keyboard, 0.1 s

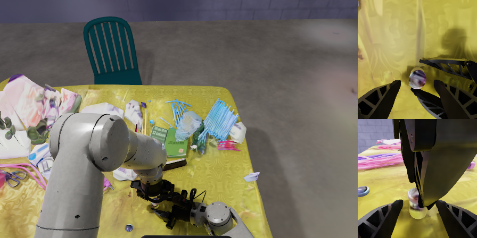R -106 902 447, -89 28 37, 39 0 92, 50. L -114 865 448, 0 100 -1, 99 0 -11, 50. Camera 918, -2 71 70, 100 3 0

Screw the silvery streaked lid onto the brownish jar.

R> d5 r15 s2 L> a6 r15 s7
